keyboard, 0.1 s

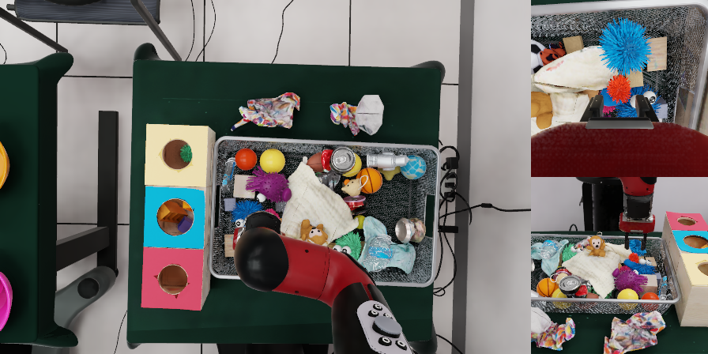R -1 925 -142, 0 100 0, -100 0 10, 38. Camera 1031, 1 100 -1, 100 -1 0

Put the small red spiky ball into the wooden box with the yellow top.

> a1 r1 w1
